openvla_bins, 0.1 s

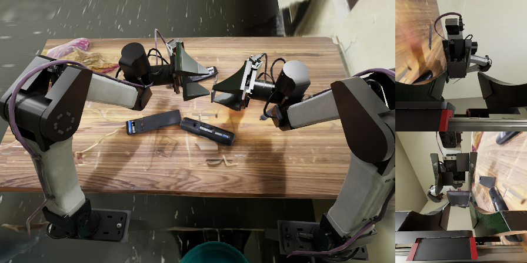R 56 -109 572, -96 -23 15, 4 42 91, 51. L 19 -139 571, 100 -8 -3, -6 -40 -91, 86. Camera 628, -4 -42 -91

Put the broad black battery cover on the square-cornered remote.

128 128 128 128 128 128 98 129 128 128 129 128 127 254
